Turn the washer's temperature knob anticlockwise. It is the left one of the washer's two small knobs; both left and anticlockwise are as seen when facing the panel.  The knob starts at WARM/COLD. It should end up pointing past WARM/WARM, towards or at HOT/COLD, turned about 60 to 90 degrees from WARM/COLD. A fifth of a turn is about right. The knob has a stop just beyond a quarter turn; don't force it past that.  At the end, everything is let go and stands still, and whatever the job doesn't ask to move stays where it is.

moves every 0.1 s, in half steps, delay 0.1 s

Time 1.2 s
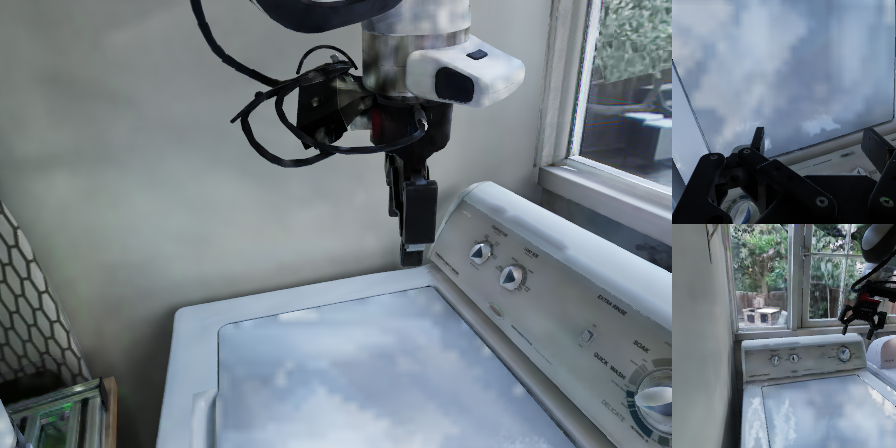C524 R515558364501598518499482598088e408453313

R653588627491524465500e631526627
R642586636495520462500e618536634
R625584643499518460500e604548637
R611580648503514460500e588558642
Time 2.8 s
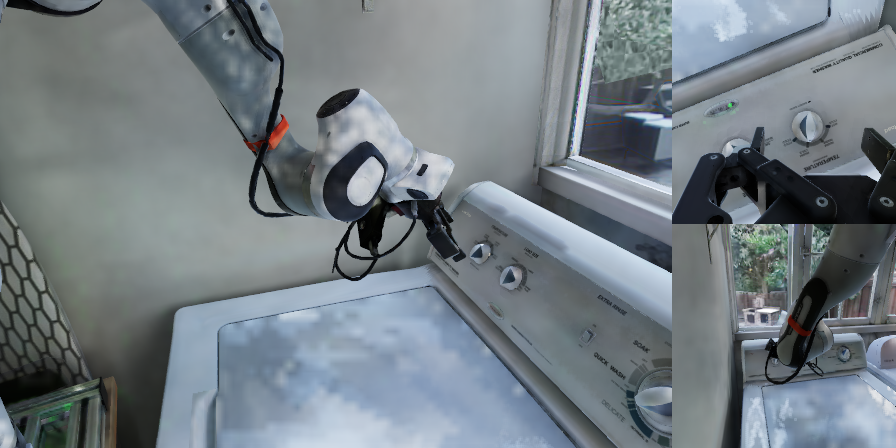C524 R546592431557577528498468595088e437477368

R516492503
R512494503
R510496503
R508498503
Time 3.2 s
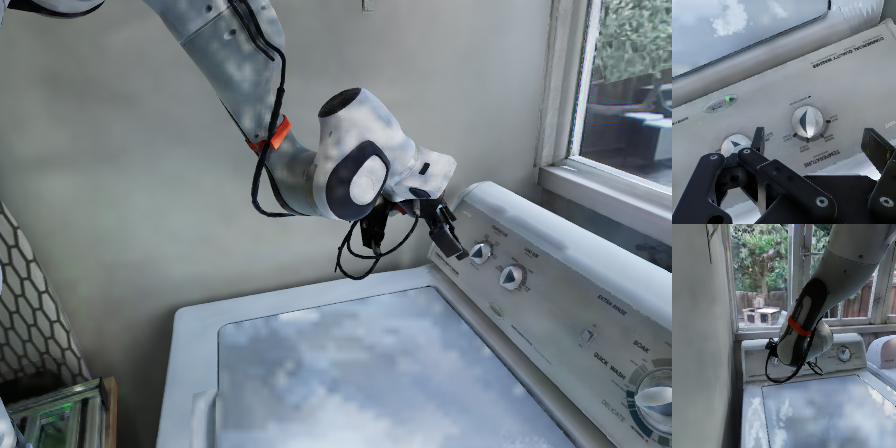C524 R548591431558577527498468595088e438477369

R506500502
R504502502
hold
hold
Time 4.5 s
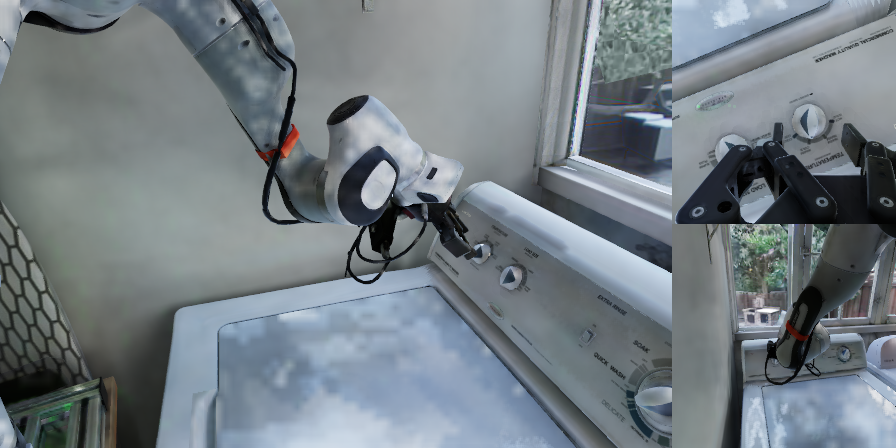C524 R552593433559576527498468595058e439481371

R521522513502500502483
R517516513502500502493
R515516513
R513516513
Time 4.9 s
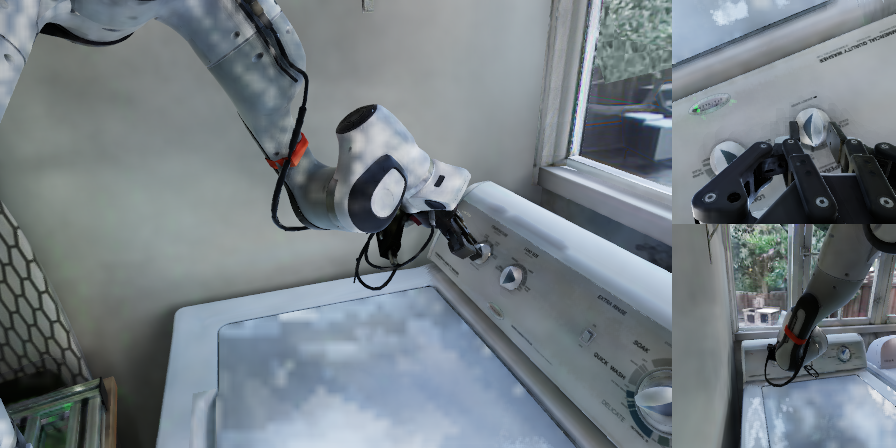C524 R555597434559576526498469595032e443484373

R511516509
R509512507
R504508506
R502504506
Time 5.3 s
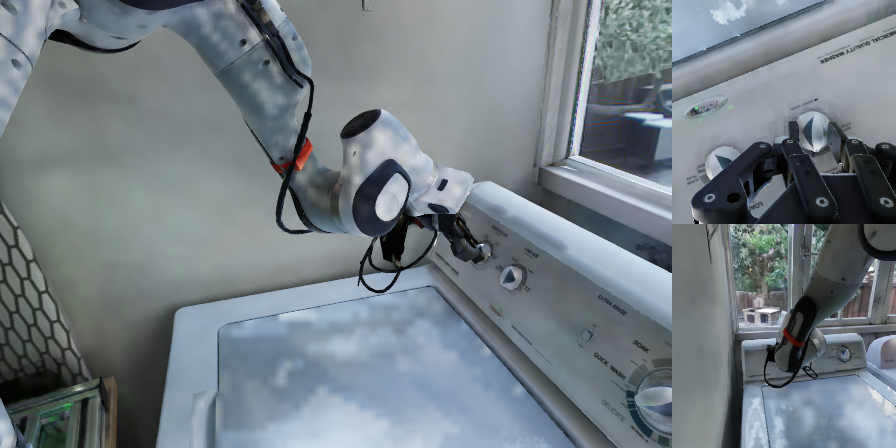C524 R556598435559576526498469595033e444486373

R500502506
R500502506
hold
hold
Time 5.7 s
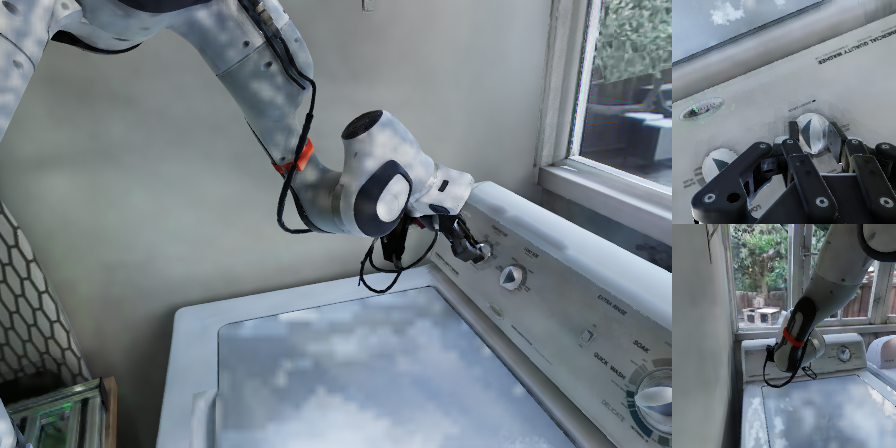C524 R557599435559576527498468595033e445486373

hold
hold
hold
hold
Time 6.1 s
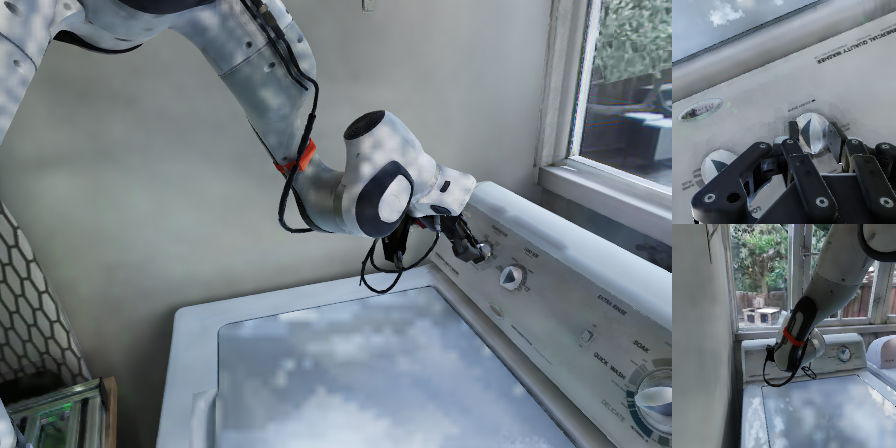C524 R557599436559576528498467594033e446486373

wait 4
R498498498498498500468
R498500498498498500468
R498500498494496498470
R498500498490494497480
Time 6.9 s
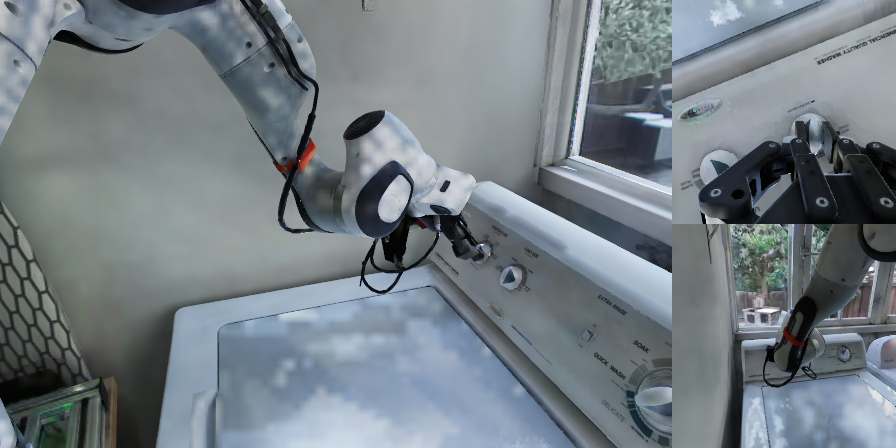C524 R557599436559576528497468595016e445486373

R498500496482490495489
R498500494475486494489
R500500494465480490489
R500500494459476489490
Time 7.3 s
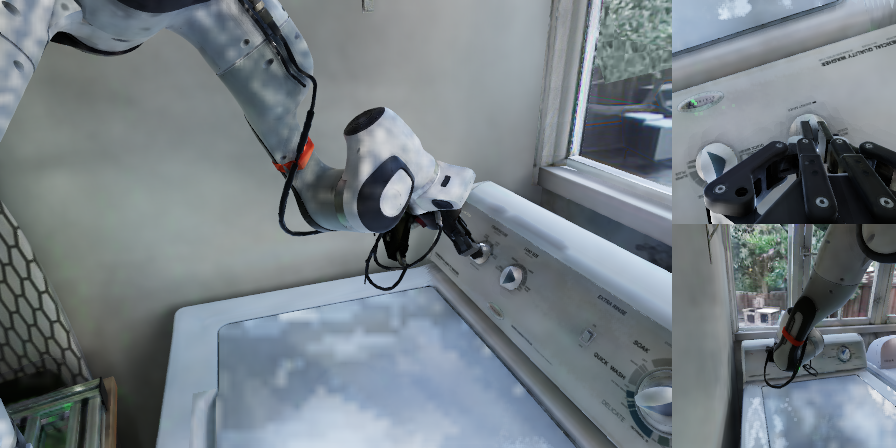C524 R557599436558577525491476597011e444487374

R500500494455474487490
R500500494453472487490
R500500494453472487490
R500500494453472485490
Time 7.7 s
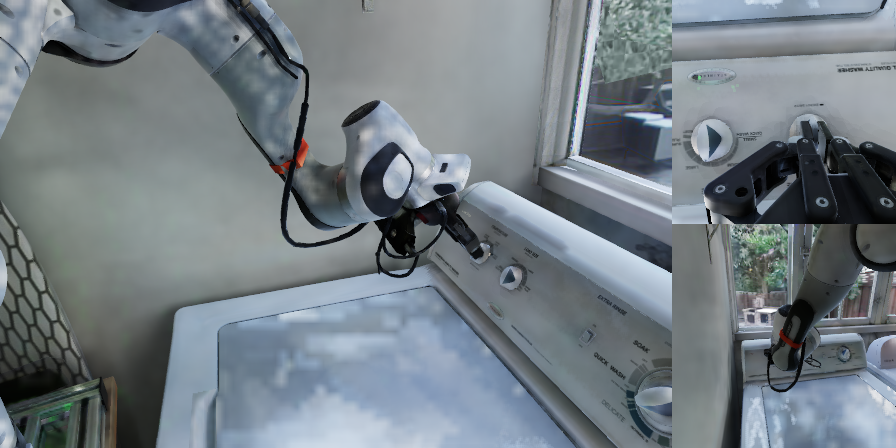C524 R557599436559579517479495598011e440488378

R500498494451472485490
R500498494451472485490
R500498494451472485490
R500498494451472485490
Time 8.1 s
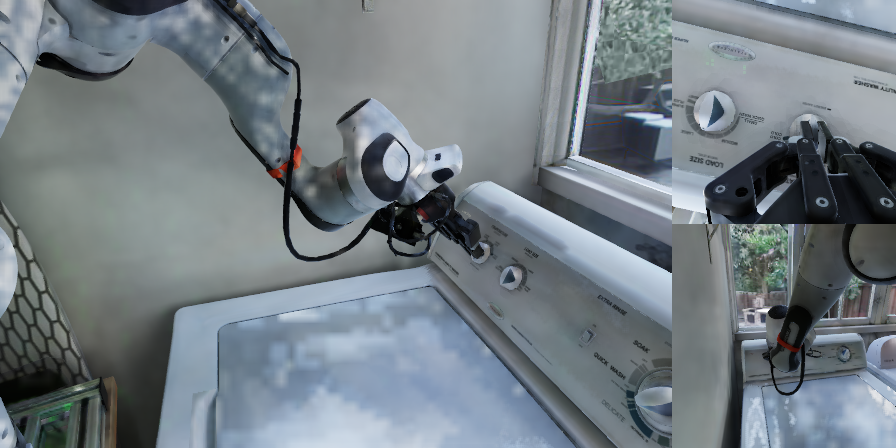C524 R557599435562578508465519592011e435490382

R500498494451472485490
R500498494451472487490
R500498494451472487490
R500498494451470485490
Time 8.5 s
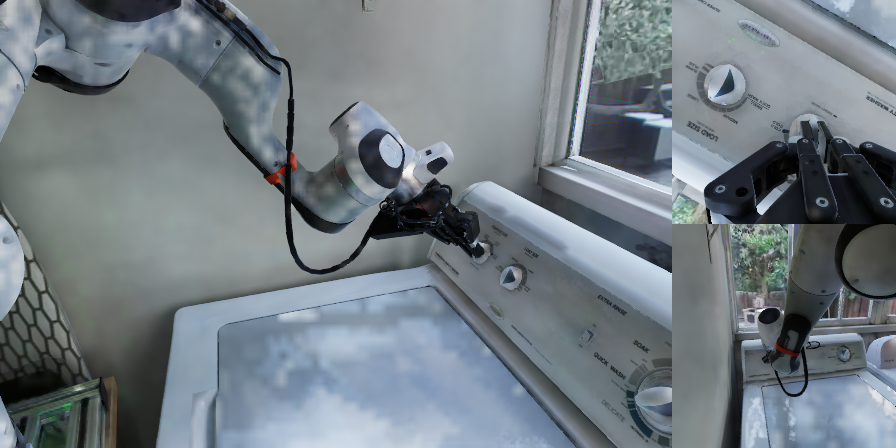C524 R557599435566575499453542578011e431493385

R500498494451470485490
R500498496451472485490
R500498496465480488490
R498498496479490493490
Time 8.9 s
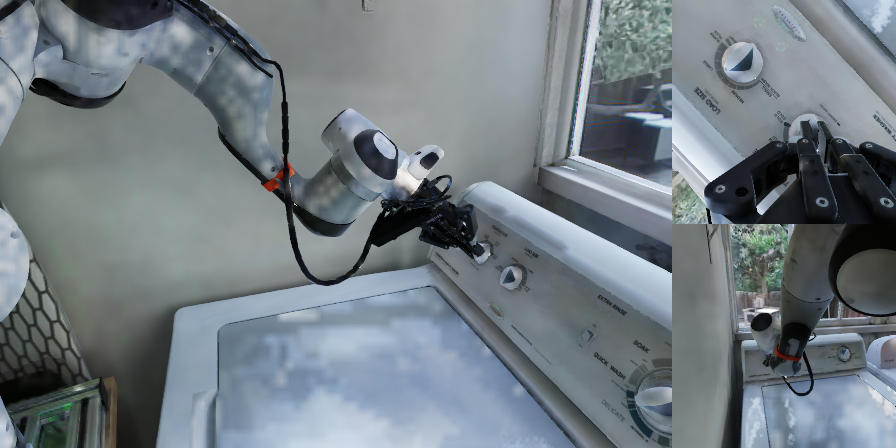C524 R557599435572569492445563555011e427496389

R498500496490496495490
R498500496494498496490
R498500496
R498500496
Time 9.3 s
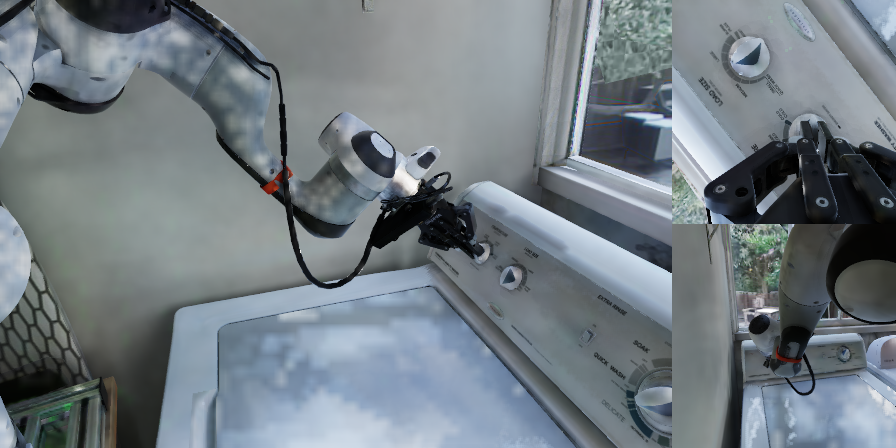C524 R557599435573568491444566550011e426498390

R498500496
R498500496
R498500496
R498500496
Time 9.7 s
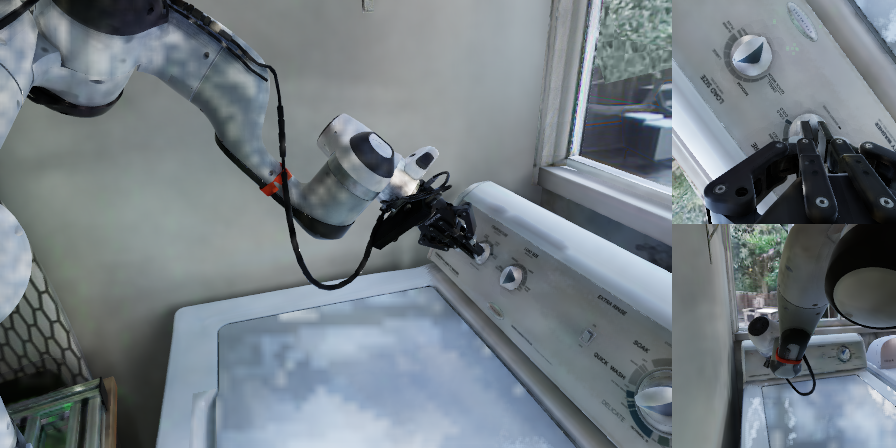C524 R557599435574567491445568548011e425499390

R498500496
R498500496
R498500496
R496498496502504500540
R496498496502504500540
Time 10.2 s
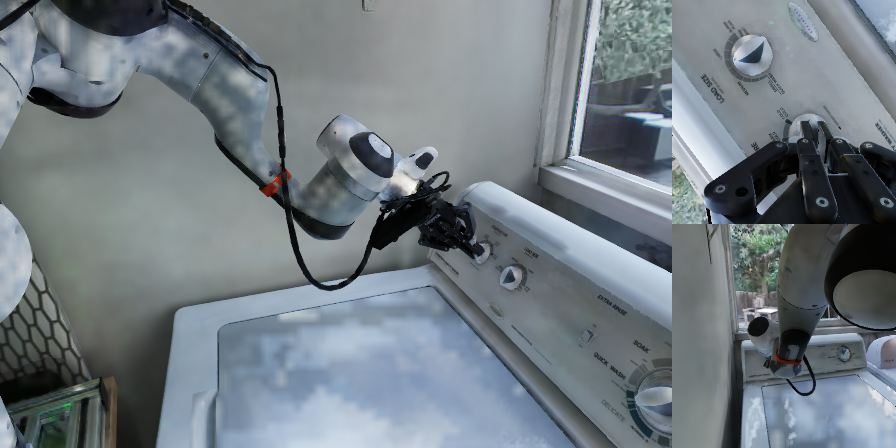C524 R557599435574567490445568548012e425499390

R484486499502502500540
R473474510504500500540
R455454515504500500540
R437438519506500502540
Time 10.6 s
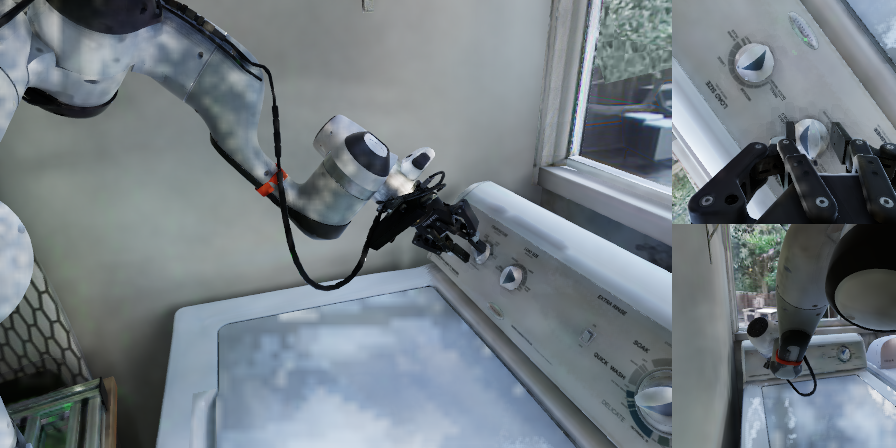C524 R555598434574566488446569548043e422498391

R431432517506500504540
R429434513506498506533
R448454508504498506524
R468472502504498506516
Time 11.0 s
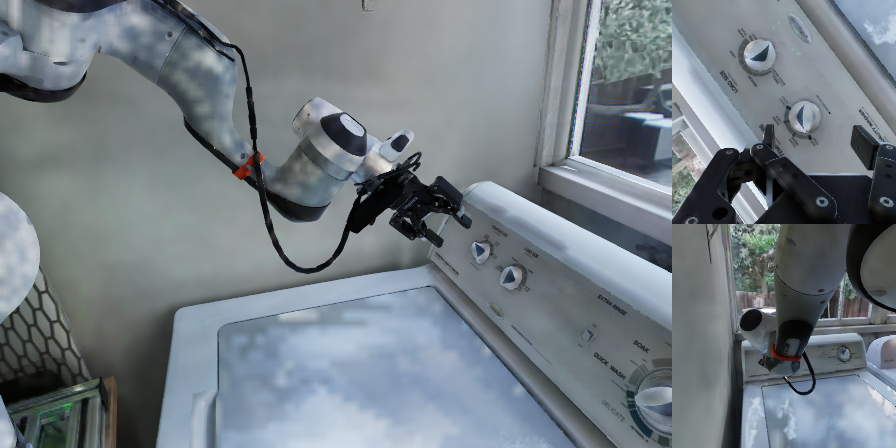C524 R547590436575565488447570548078e415493389

R486486501504498504507
R496492502
R498492506
R499490510504498502500
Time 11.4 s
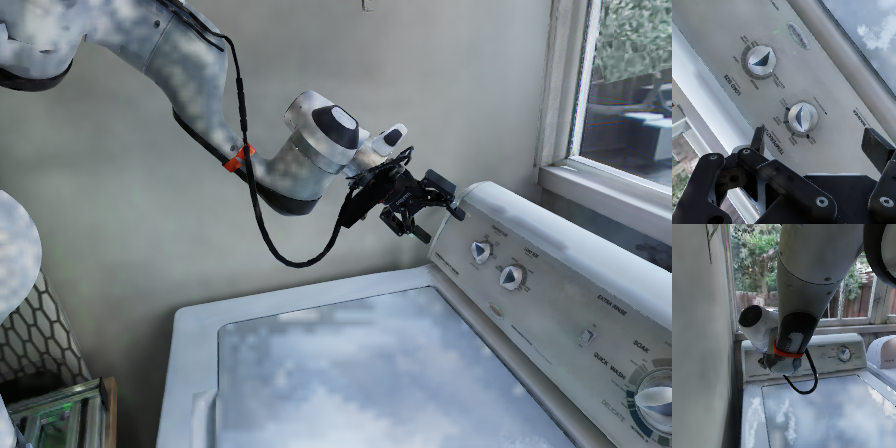C524 R544588435574566488447569548089e413489387

R499490512506498502500
R499494510
R499498508
R500502506
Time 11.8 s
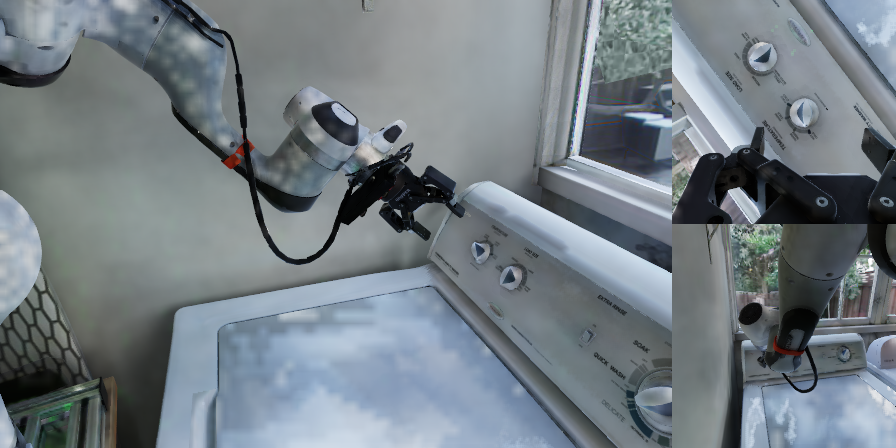C524 R544586436574566489446568549089e413488387

R500506504
R500508504
R500508502
R502506502
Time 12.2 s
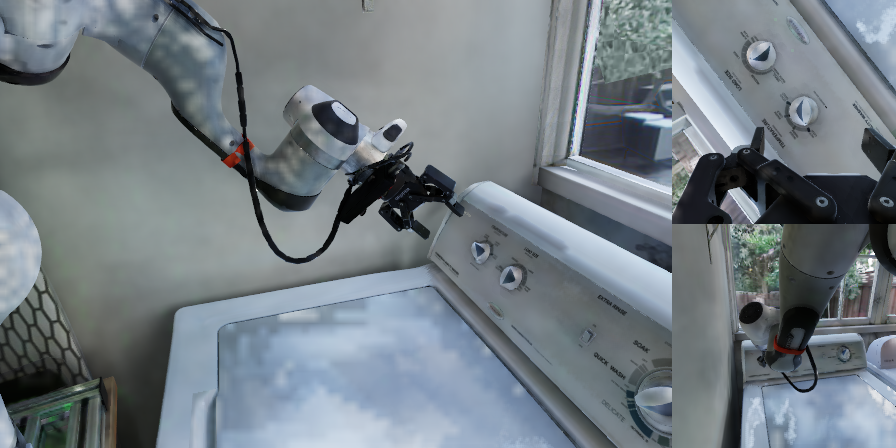C524 R544586436574567490446568550089e413488386

hold
hold
hold
hold
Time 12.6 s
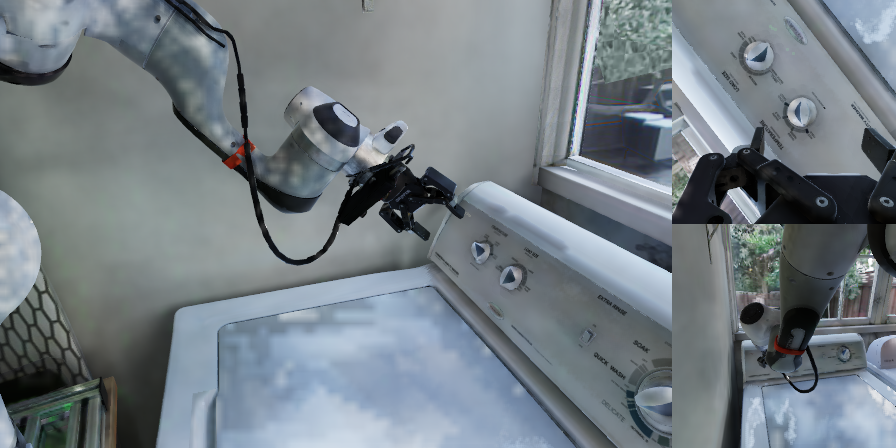C524 R544587436574567490446567550089e414488386

hold
hold
hold
hold
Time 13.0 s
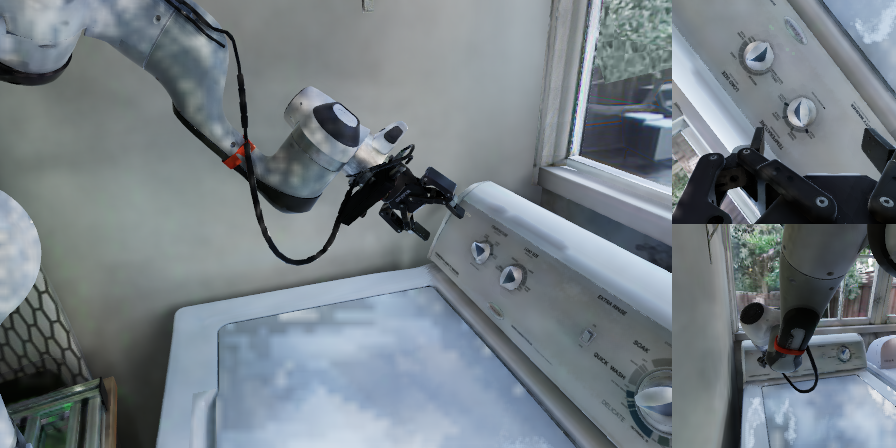C524 R544587436574567490445567550089e414488386

hold
hold
hold
hold
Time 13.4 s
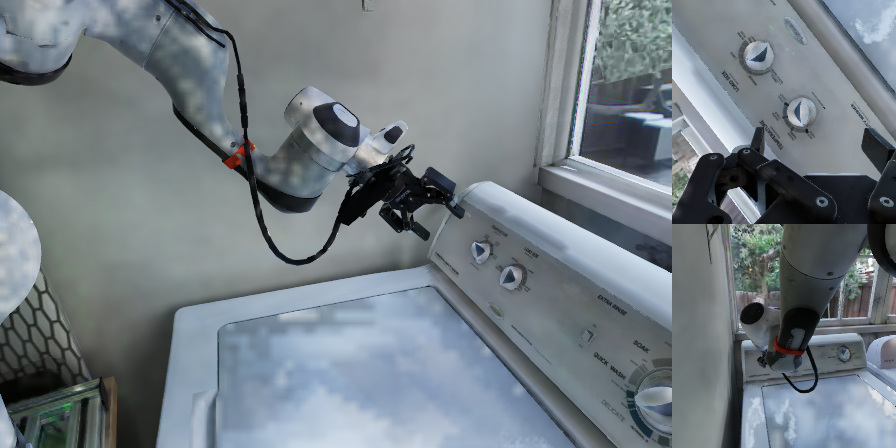C524 R544587436574567490445567550089e414488386

hold
hold
hold
hold
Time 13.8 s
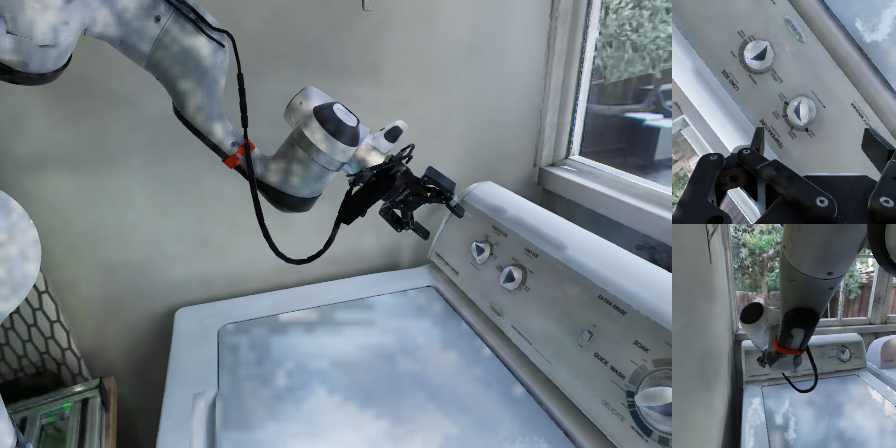C524 R544587436574567490445567550089e414488386

done
